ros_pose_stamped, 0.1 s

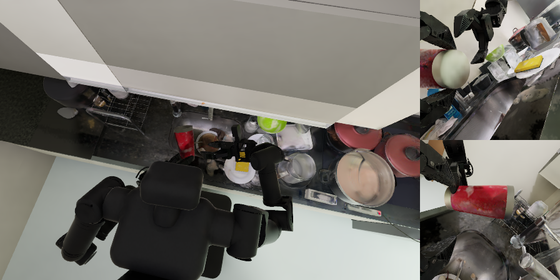R 309 -13 354, -3 93 -37, 68 -25 -69, 93. L 279 35 334, 74 -66 -14, 32 53 -78, 71. Camera 60 -113 1340, 29 6 -95, 20 -98 0
right_pose: {position: {x: 0.3090, y: -0.0133, z: 0.3539}, orientation: {x: -0.767, y: -0.310, z: -0.191, w: 0.529}}
right_gripper: {position: 0.0928}
left_pose: {position: {x: 0.2795, y: 0.0350, z: 0.3338}, orientation: {x: -0.072, y: 0.751, z: -0.479, w: 0.448}}
left_gripper: {position: 0.0714}

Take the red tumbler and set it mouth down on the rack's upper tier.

right_pose: {position: {x: 0.3128, y: -0.0252, z: 0.3449}, orientation: {x: -0.769, y: -0.341, z: -0.201, w: 0.501}}
right_gripper: {position: 0.0855}
left_pose: {position: {x: 0.2769, y: 0.0619, z: 0.3555}, orientation: {x: -0.151, y: 0.745, z: -0.513, w: 0.399}}
left_gripper: {position: 0.0548}
